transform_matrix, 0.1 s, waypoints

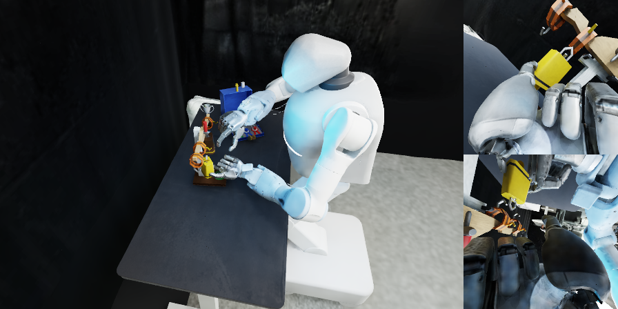R 420 93 249, 39 59 -70, -66 -36 -66, 55, tips -60 -60 201, -57 -124 201, -27 -76 98, -7 -80 92, 11 -87 83. L 482 117 141, 74 45 50, 52 -85 0, 58, tips -55 63 200, -55 134 200, -22 76 100, -3 78 94, 16 85 83. Camera 309 932 973, 7 -74 -67, -100 -10 0
right matrix: 0.646 -0.657 0.388 0.420 -0.721 -0.357 0.594 0.093 -0.252 -0.664 -0.704 0.249; gripper: 0.055; thumb: -0.060 -0.060 0.201; index: -0.057 -0.124 0.201; middle: -0.027 -0.076 0.098; ring: -0.007 -0.080 0.092; little: 0.011 -0.087 0.083
left matrix: -0.426 0.523 0.739 0.482 -0.265 -0.852 0.451 0.117 0.865 -0.004 0.502 0.141; gripper: 0.058; thumb: -0.055 0.063 0.200; index: -0.055 0.134 0.200; middle: -0.022 0.076 0.100; ring: -0.003 0.078 0.094; little: 0.016 0.085 0.083

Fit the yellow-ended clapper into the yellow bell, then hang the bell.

right matrix: 0.645 -0.659 0.387 0.420 -0.721 -0.355 0.595 0.092 -0.255 -0.663 -0.704 0.250; gripper: 0.057
left matrix: -0.450 0.416 0.791 0.481 -0.209 -0.910 0.359 0.119 0.868 -0.003 0.496 0.141; gripper: 0.015
